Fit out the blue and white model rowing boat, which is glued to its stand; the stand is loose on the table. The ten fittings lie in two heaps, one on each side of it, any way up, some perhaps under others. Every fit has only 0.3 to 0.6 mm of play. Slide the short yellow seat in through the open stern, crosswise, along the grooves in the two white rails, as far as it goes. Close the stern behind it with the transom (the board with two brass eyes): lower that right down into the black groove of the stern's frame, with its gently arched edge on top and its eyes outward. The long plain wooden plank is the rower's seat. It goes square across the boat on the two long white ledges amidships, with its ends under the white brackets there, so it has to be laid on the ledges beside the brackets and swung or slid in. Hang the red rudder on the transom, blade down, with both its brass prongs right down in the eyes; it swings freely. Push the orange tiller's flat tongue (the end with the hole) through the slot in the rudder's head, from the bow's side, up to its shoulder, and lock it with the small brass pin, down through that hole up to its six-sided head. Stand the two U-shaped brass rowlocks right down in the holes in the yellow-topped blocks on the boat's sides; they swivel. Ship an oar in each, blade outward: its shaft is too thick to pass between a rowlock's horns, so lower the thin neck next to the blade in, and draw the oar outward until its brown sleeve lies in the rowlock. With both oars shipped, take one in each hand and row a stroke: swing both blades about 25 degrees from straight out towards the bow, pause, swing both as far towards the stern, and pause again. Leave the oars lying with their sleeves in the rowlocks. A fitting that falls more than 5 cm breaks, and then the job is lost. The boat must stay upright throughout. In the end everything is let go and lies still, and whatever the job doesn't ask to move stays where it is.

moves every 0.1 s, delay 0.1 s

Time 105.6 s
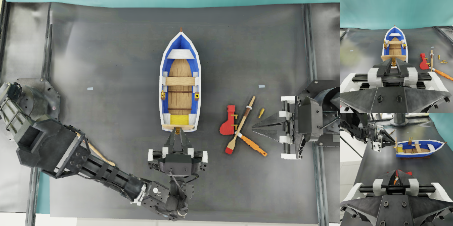C580 R546670272415553505506500600002 L498680273503538593600501496010

L504495500502500497490
L504492500
L502491500
L502490501
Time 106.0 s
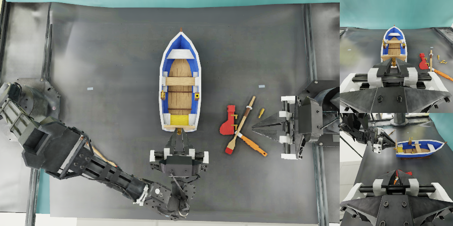C580 R546670272415553505506500600002 L499681272503536593600500496010

L502491501
L502491501
L502491501
L501491500
L501493500
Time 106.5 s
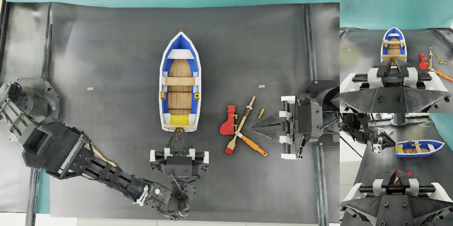C580 R546670272415553505506500600002 L499681273504535594600499496010

L500493500
L500494500
L500495500
hold
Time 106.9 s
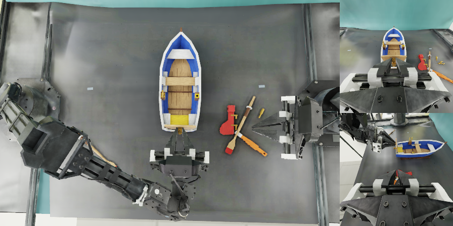C580 R546670272415553505506500600002 L499679273504535593600498496010

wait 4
L499500501
L498500502501501500490
L498501502
L499502501
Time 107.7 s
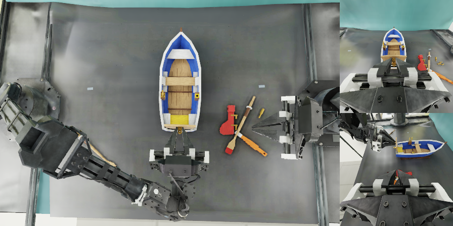C580 R546670272415553505506500600002 L499678273505535593600498496010

L499503501
L499503501
L499502500
hold
